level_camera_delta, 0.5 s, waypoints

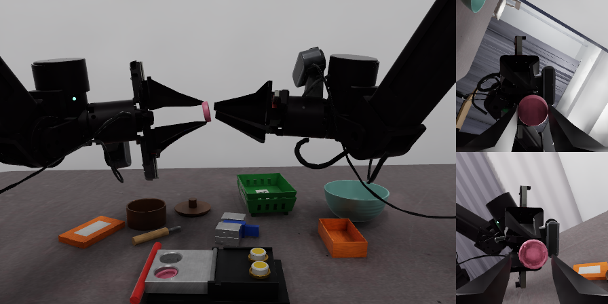R -7 77 565, -100 -6 6, 2 43 90, 38. L -44 79 566, 96 -6 26, -18 -88 43, 29. Camera 307, 0 23 97, 100 0 0

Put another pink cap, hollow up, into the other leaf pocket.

R488500502499502500501 L500500500500500500498
